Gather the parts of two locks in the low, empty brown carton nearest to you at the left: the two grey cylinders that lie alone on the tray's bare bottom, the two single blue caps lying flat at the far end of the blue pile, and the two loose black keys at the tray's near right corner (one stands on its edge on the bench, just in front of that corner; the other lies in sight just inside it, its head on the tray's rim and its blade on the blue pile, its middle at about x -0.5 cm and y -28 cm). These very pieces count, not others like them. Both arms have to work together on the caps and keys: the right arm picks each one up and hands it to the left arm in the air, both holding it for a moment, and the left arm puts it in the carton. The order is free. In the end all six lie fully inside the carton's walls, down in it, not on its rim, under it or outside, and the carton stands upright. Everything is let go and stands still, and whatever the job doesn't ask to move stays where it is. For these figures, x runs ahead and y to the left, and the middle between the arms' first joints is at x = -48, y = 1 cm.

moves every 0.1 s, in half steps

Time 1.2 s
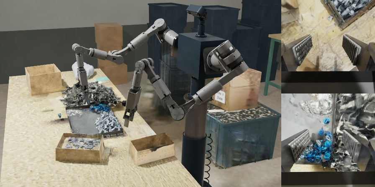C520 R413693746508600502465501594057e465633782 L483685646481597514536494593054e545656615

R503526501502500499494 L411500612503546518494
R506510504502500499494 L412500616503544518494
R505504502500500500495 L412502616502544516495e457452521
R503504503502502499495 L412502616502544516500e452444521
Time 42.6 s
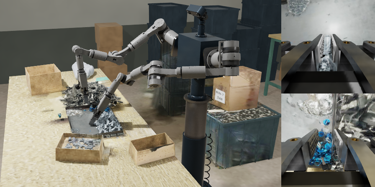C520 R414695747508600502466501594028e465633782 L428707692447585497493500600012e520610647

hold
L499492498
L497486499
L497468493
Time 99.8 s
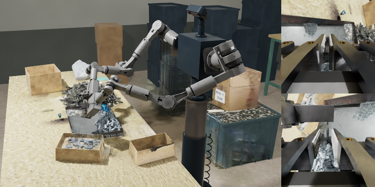C520 R431686674499565424451565557019e480654787 L422686671451566557500434575005e534645617

R496472540504496500500 L510492492
R493466559511494502500 L519484482497498499500
R486458579522492506522 L540482465493496494500
R483454593531488507522 L562484454489496489500e525512447
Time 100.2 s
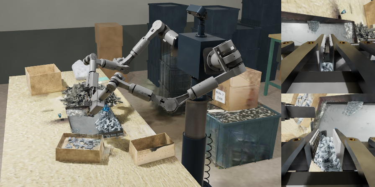C520 R430679689502574433447557562031e473649792 L428682667452569555497436577005e537647612

R478454597535486508517 L584494441482494486500e529514442
R478456597540486508505 L602502432476492482500
R479464579533488508500 L610508431474492478500
R483470560524490508500 L612508430472492477500
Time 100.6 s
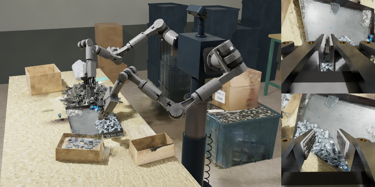C520 R426671707503589454438538568040e462635794 L450682653461584539483452586005e543649602

R491484531512494504500 L613508432472490477500
R497494508e499494492 L612508435474490478500
Re503502490 L611510433474490478500
L613508432473490476500e512508491
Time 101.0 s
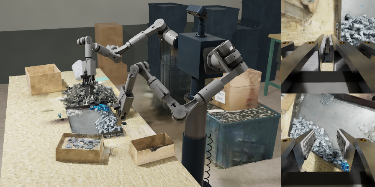C520 R425670710503590458436534569040e461632794 L475684638476595517469475592005e546649596

L614508434473492476500e512510497
L612508439473492476500
L612508435473490476500
L612508435474490478500
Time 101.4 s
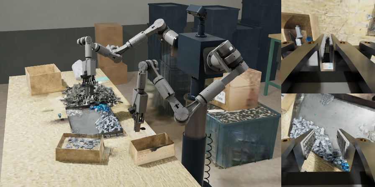C520 R425670710503590458436534569040e461632794 L499686624493600497460500592005e549651595

L609510438474492478500
L606510441476492477500
L584508452480494482500
L565508464484496487500
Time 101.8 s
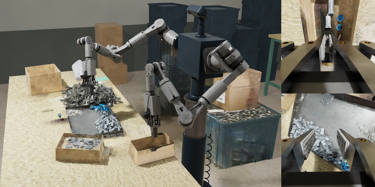C520 R425670710503590458436534569040e461632794 L519688613509598480456522587005e553655594

L534504482493496492500
L509502496
hold
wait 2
L500516500
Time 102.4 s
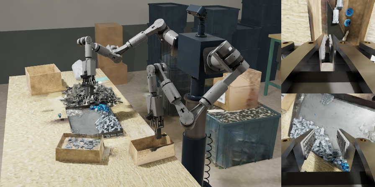C520 R425670710503590458436534569040e461632794 L522689611511597478456525586005e555656594

L501532497
L504552494
L504566494
L507562495
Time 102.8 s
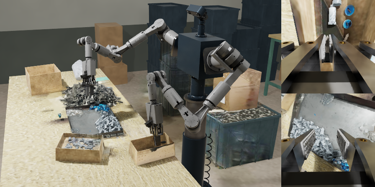C520 R425670710503590458436534569040e461632794 L522700611511597478456524586005e560659591

L506554498
L504538499
L504524499
L502510499500502500514
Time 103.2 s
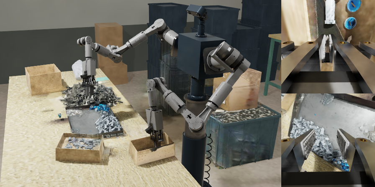C520 R425670710503590458436534569040e461632794 L523707611511597478456524586006e564661590

L499502498500502500510
L499500498500500500507
hold
hold
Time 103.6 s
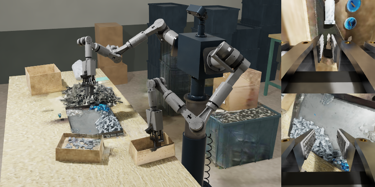C520 R425670710503590458436534569040e461632794 L523707611511597478456524587014e564660590

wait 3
L500478500
L500454500
L494422502501500504500
L493400503
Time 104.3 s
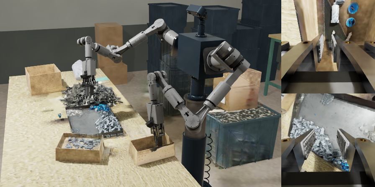C520 R425670710503590458436534569040e461632794 L523695610511597478456525586014e560658591

L475402503511502517538
L460410503520502529538
L462434496521502531529
L463452497519502531510
